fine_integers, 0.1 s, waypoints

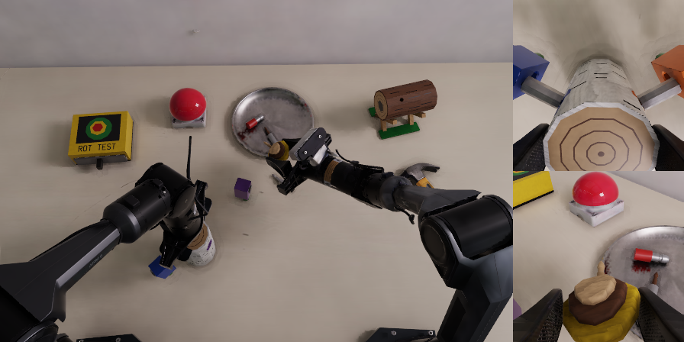R 411 -51 98, 56 71 -43, 77 -64 -5, 50. L 227 128 115, -1 0 -100, 94 -35 -1, 70. Camera 1 1 876, 43 0 -90, -2 -100 0
41053,-5149,9844,-21004,-9536,-12950,5042,22720,12789,11475,-25786,-17905,180,6995

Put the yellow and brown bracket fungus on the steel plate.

46627,-5755,7864,-21248,-9522,-12727,3936,22888,12794,11296,-25780,-17906,182,5039
